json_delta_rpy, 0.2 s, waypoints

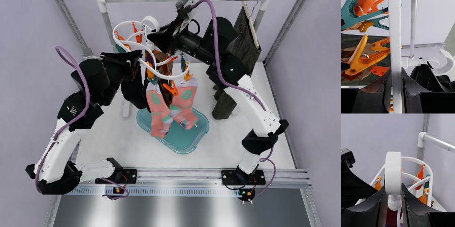R 301 81 588, 42 88 23, 91 -42 -2, 17. L 274 131 538, 97 -24 -3, 0 -12 99, 12. Camera -184 7 962, 49 3 -87, 1 -100 -3

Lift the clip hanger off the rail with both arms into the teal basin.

{"right": {"position": {"x": -6.5, "y": -16.1, "z": -71.6}, "rotation": {"roll": -2.1, "pitch": 1.2, "yaw": 8.4}, "grip": 0.00}, "left": {"position": {"x": -11.7, "y": -22.4, "z": -71.4}, "rotation": {"roll": -2.3, "pitch": 1.2, "yaw": 1.4}, "grip": 0.00}}
